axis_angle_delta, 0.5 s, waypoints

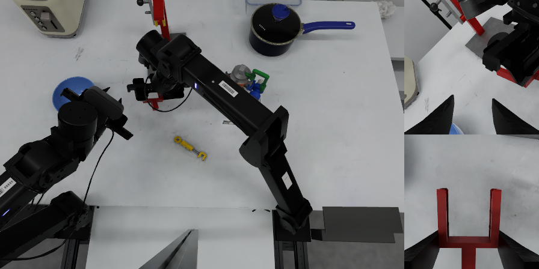R 322 101 87, 0 40 -91, 27 -88 -39, 58. L 276 183 185, 86 -15 -49, -43 -73 -53, 35. Camera -10 -33 769, 31 -1 -95, 1 -100 1

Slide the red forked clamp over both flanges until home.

right position: 2.0 -0.4 2.0; rotation: 0.33 0.41 -0.85 17.8; gripper: 1.7
left position: -1.4 -6.5 -6.0; rotation: -0.31 -0.79 0.53 22.6; gripper: 3.4
